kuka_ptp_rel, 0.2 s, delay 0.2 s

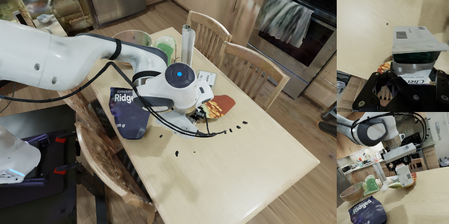R joints -33 30 26 -101 6 138 -64, 702 -81 247, 22 24 -95, -73 69 1, 69. Camera 502 -491 915, 16 55 -82, 96 -28 0

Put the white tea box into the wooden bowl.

PTP_REL {A1 3.37, A2 -1.49, A3 1.10, A4 -2.42, A5 -0.30, A6 1.61, A7 2.51}
GRIP(55.3)
